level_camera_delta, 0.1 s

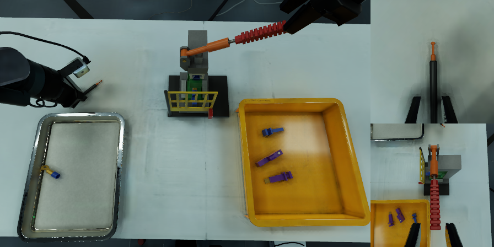R 170 256 258, -41 91 0, 1 0 100, 31. L -334 595 278, 22 95 22, 69 1 -73, 26. Camera 612, 1 96 29, 100 -1 0

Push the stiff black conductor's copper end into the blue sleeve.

R500500500500500500501 L503502499499500499474
